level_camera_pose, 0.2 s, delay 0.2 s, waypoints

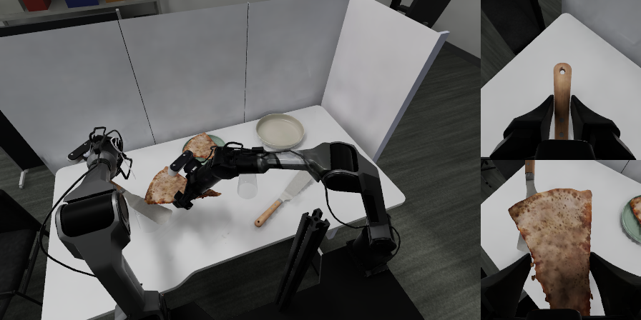R -159 659 460, -56 81 18, 44 11 89, 86. L -416 665 509, -42 88 22, 46 0 89, 23. Camera 822, 0 75 66, 100 0 0
R460665365444581518544511589086 L396666377458588522546500589023

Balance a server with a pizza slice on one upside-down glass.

R454666357446582517543510590082 L396666377458588522546500589020
